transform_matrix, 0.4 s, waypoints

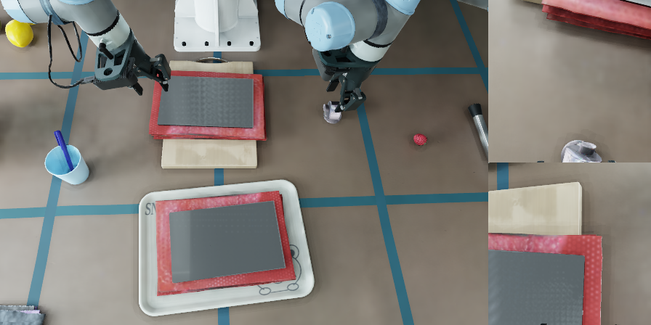R 325 -160 95, 1 26 -96, -5 -96 -26, 66. L 367 289 98, 1 -7 -100, -99 -16 0, 61. Camera 850 2 799, -41 7 -91, 6 100 5
right matrix: 0.999 -0.051 0.015 0.325 -0.053 -0.964 0.262 -0.160 0.001 -0.262 -0.965 0.095; gripper: 0.066
left matrix: 0.159 -0.987 0.013 0.367 -0.984 -0.160 -0.075 0.289 0.076 -0.001 -0.997 0.098; gripper: 0.061

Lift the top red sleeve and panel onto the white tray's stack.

right matrix: 0.999 -0.051 0.015 0.325 -0.053 -0.964 0.262 -0.160 0.001 -0.262 -0.965 0.094; gripper: 0.065
left matrix: 0.634 -0.773 0.025 0.364 -0.730 -0.609 -0.311 0.220 0.255 0.179 -0.950 0.083; gripper: 0.060
